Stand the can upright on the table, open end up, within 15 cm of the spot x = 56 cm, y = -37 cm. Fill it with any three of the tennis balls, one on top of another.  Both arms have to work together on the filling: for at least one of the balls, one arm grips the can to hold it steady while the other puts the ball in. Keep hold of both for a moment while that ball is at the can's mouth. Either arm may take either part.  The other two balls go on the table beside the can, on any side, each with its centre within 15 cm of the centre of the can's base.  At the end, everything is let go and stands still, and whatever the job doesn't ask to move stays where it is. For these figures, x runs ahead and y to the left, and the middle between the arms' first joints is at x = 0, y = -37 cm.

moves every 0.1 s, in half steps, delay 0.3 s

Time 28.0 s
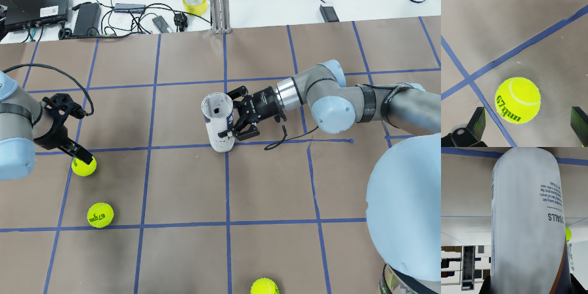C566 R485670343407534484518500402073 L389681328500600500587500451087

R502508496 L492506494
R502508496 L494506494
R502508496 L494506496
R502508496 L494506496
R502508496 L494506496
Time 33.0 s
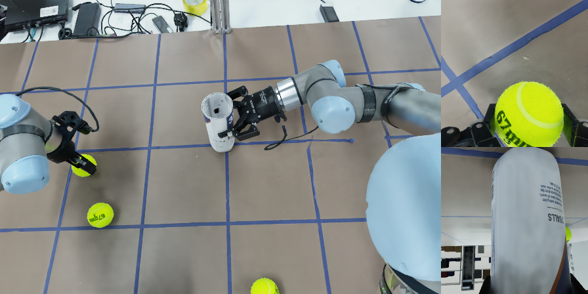C566 R485670343407534483518500402073 L386697326501600499587499451065

R502508498 L500486502
R502508498 L500490502
R502508496 L498492502
R502508496 L500496502
R502508496
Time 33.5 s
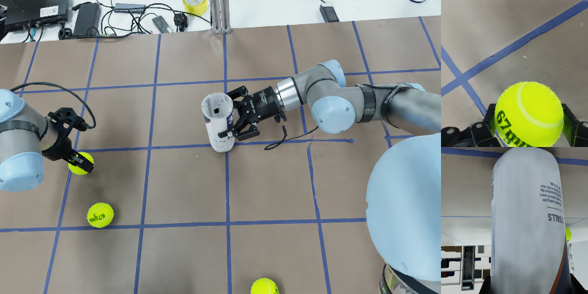C566 R485670343407534483518500402073 L386692326501600499587499451065

R504508496
R502508496
R502508496
R502508496
R502508496
R502508498 L508496510
R502508498 L536478534
R502508498 L581448571
R502508498 L639412605
R502508498 L705372628
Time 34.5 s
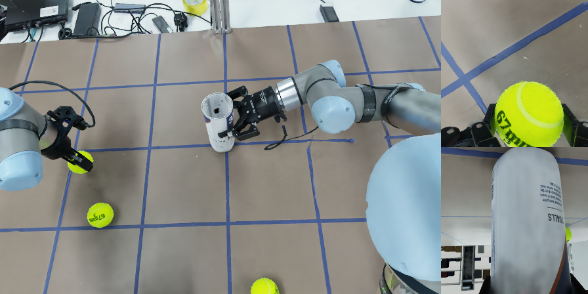C566 R485670343407534483518500402073 L386691327500600500587500451065

R502508496 L679390604
R504508496 L729362600
R502508496 L675396568
R502508496 L731366560
R502508496 L680396540
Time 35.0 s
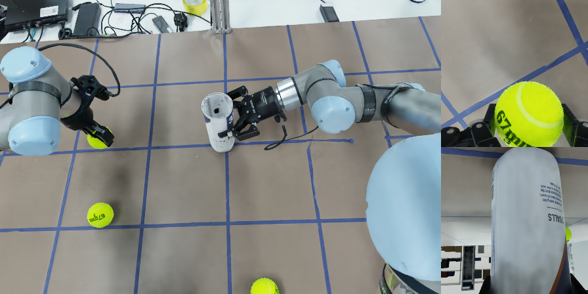C566 R485670343407534483518500402073 L406678341500600500587500451065

R502508496 L738364526
R502508496 L684394514
R502508496 L734364494
R504508496 L678396488
R502508496 L714374468
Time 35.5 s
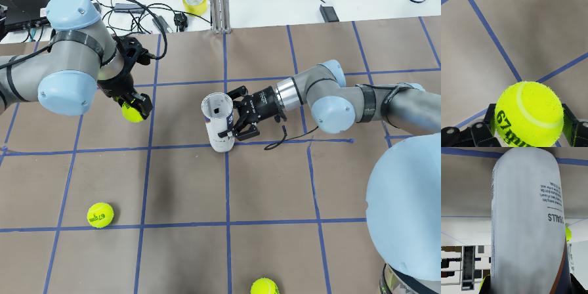C566 R485670343407534483518500402073 L437660350500600500587500451065

R502508496 L725364446
R502508496 L681392452
R502508498 L671396444
R502508498 L629420449
R502508498 L588444463
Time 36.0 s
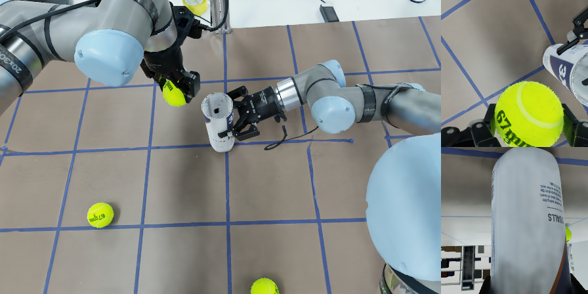C566 R485670343407534483518500402073 L465644349500600500587500451065

R502508496 L554466475
R502508496 L528482486
R502508496 L514492492
R502508496 L506496496
R504508496
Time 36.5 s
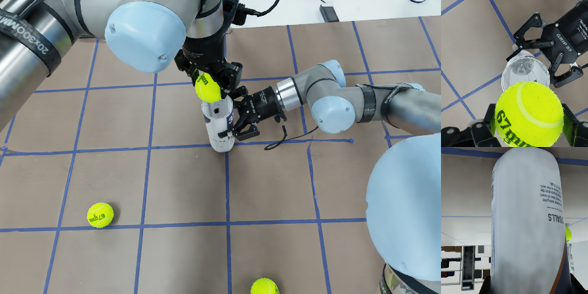C566 R485670343407534483518500402073 L487630342500600500587500451065

R504508496
R502508496
R502508496
R502508498
R502508498
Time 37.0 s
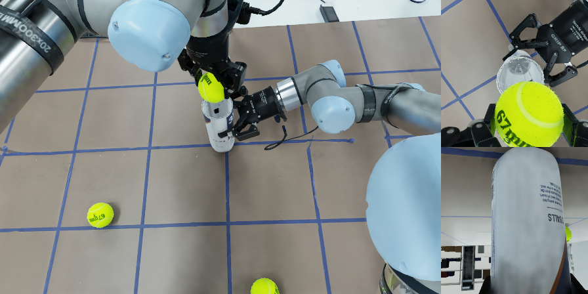C566 R485670343407534483518500402073 L488629341500600500587500451065

R502508498
R502508498
R502508498
R504508496 L500512504
R504508496 L500520508
R502508496 L500530510
R502508496 L500538510
R502508496 L500540510
R502508496 L500542510
R502508498 L500544508
R502508498 L500544506
R502508498 L500544504
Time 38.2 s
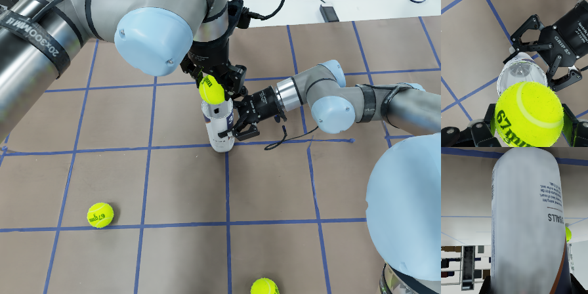C566 R485670343407534483518500402073 L488633342500600500587500451065

R502508496 L500544504
R502508496 L500534502
R502508496 L500532500
R504508496 L500532500
R504508496 L500528500
